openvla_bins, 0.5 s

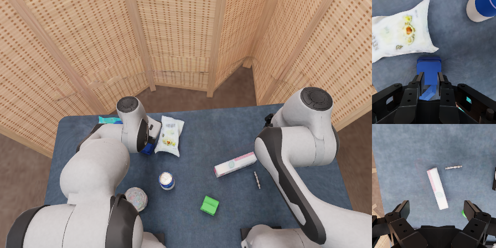R 289 63 823, 0 37 93, 5 93 -37, 85. L -180 71 1038, 1 41 91, -33 86 -38, 22. Camera 1122, -1 -40 -91

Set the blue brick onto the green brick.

128 128 128 128 128 128 255 125 129 144 129 127 127 255
